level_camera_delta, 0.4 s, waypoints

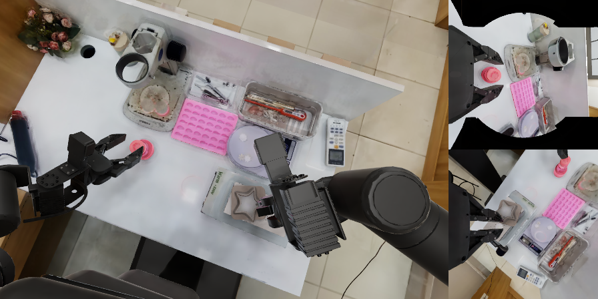R 116 564 -28, 0 100 1, 95 0 30, 20. L -270 674 131, 40 71 58, 82 0 -57, 61. Camera 780, 0 99 17, 100 0 0

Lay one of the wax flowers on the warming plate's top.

R518545437499495500488 L500500500501499499501
